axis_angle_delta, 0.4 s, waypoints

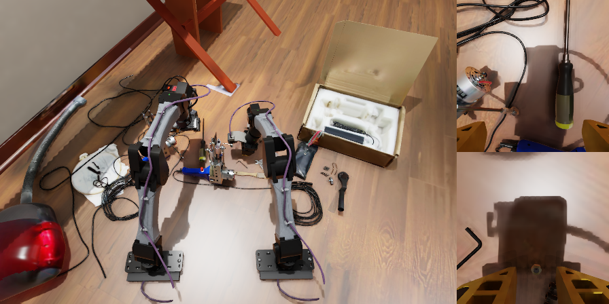R 472 -107 24, -1 33 -94, 100 0 -1, 25. L 495 137 155, 28 2 -96, 4 -100 -1, 65. Camera -180 -48 981, 56 1 -83, -1 -100 -2

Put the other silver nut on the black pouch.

right position: 0.1 0.3 -0.7; rotation: 0.73 0.37 -0.57 0.2; gripper: 2.5
left rotation: 0.65 -0.60 -0.46 0.1; gripper: 6.5
